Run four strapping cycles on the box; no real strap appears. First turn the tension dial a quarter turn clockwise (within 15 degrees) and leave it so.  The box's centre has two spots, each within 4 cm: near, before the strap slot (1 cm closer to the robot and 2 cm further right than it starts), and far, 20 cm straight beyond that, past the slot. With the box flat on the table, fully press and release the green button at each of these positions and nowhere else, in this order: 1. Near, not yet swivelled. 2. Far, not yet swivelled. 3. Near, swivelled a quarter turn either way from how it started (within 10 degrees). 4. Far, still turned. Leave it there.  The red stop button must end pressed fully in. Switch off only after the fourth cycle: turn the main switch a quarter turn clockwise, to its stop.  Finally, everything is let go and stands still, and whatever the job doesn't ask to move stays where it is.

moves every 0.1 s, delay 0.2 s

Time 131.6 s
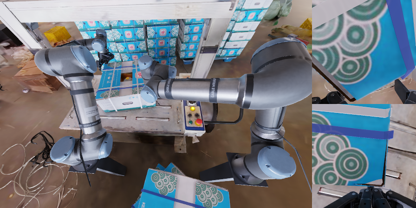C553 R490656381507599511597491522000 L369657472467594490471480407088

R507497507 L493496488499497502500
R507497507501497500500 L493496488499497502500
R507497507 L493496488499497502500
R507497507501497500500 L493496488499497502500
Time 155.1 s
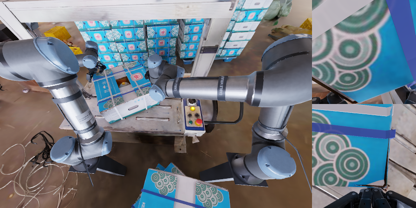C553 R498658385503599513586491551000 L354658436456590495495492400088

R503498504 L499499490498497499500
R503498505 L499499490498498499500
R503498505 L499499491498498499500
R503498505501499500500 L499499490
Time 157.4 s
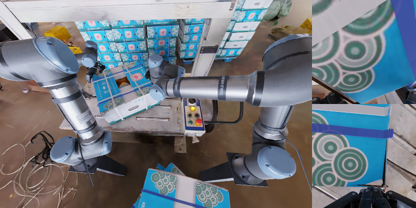C553 R499657386503599513585491552000 L354658434458590491498489401087

R502497503 L499500493
R502497504 L498500493499499499500
R502497504 L498500492
R502497504500499500500 L498500492499498499500
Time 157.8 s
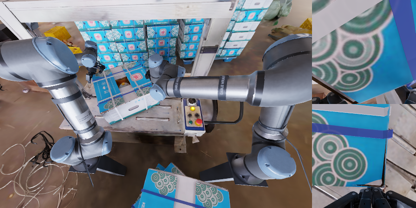C553 R500657386503599513585490552000 L354657433457590491499489401088

R502497504 L498500491
R502497505500498500500 L498500491
R502497505 L498500490
R502497505 L498499490500498500500
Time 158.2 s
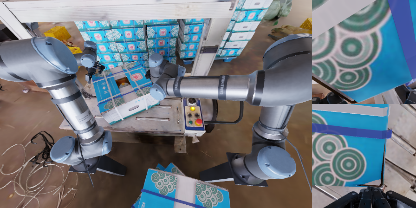C553 R500657387503599512584491553000 L354657432458590490500489401088

R502497505501498501500 L498499490
R501497505 L499499490
R501497505 L499499490500498499500
R501497505501498501500 L499499490499498498500
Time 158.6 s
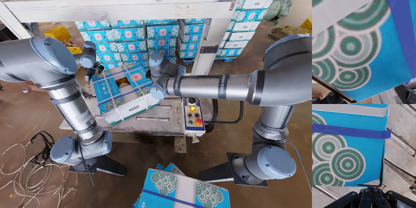C553 R500657387503599512584491554000 L353657430458590489502489401088

R502497505 L499499489499497498500
R502497505501498500500 L499499489499497497500
R502497505 L499499488499497497500
R502497505501498500500 L499499488499497497500
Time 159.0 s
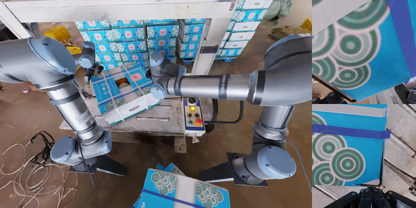C553 R501657388503599513583491555000 L353657428459591488503489401088

R502497505501498500500 L499499487499497497500
R502497505500497500500 L499499487500497497500
R502497505 L499499486500497497500
R502497504 L499499486500497497500
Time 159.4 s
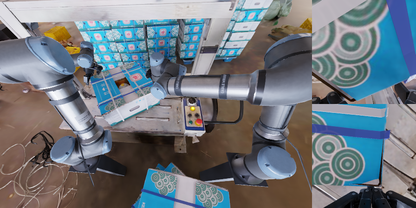C553 R501656388503599513582490557000 L352657426462592487505488401088

R500500500500500500500 L500500500500500500500
hold
hold
hold
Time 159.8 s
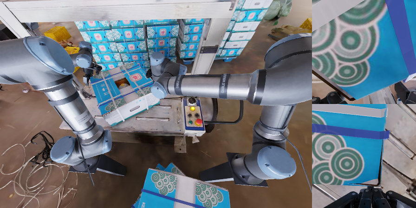C553 R501656388503599512581490558000 L352657425463592487506489401088

hold
hold
hold
hold
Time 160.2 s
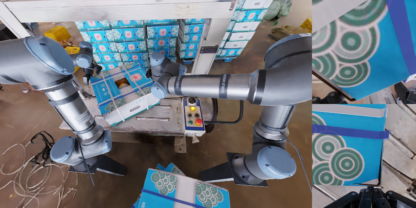C553 R501656388503599513581490557000 L352657425462592487506489401087

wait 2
R501500499 L500502501504500495500
R502500498501501501500 L500504501507500490500
R498503497 L499506501510501485500
R493506496 L499506502512501482500
R493506496 L499506502513501481500
R494505497 L500506502514501480500
R497505498 L501505503511501485500
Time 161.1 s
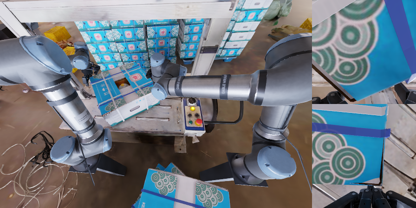C553 R501657388502599513582491557000 L352658426472596494504495400087

R498503499 L502504504508501489500
R499502500 L504504503505500494500
L505503501503500497500
L504502499
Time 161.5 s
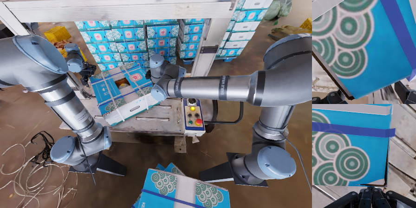C553 R500658387502599514582491556000 L353660427486599504503504400087

R501499502500499500500 L502501497
R501498502 L501500496500499499500
R501497503 L500499495
R501497504 L499498495499499499500
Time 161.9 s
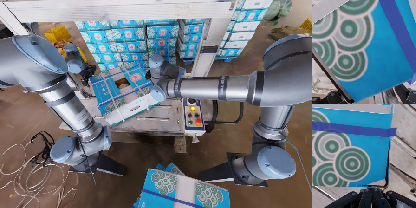C553 R500658387502599514582490557000 L353661427487599505503505400087

R502497504 L499498494
R502497504499499500500 L499498493498498499500
R502497504 L499498493
R502497505 L499498492497498499500
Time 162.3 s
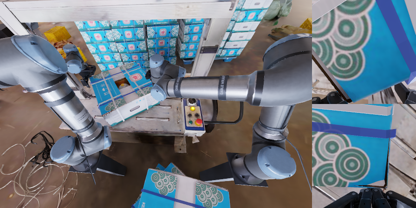C553 R500658387502599513581491557000 L353661426488599504504505400088

R502496505500498500500 L499498492498498499500
R502496506 L499498491498498499500
R502496506 L500498491498498499500
R502496506 L500498491498498499500
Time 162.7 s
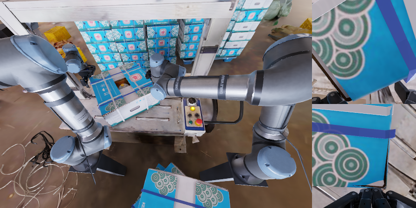C553 R500658388502599512581491558000 L353660424488599503505503400088

R502497506501498500500 L500498490498498499500
R502497506 L500499490498498499500
R502497506 L500499490498498499500
R502497506 L500499489498498499500
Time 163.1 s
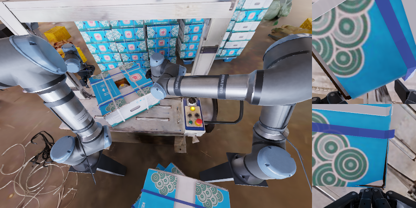C553 R501657388502599513580491559000 L353660423489599501507502400088

R502497506501498501500 L500499489498498499500
R502497505 L500499488498498499500
R502497505 L500499488498498498500
R500500500500500500500 L500500500500500500500
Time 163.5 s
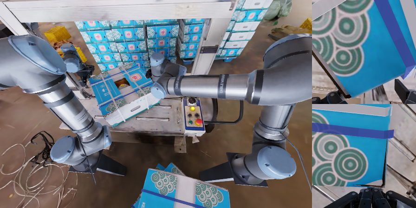C553 R501657389502599513579490560000 L352659421489599500508501400088

hold
hold
hold
hold
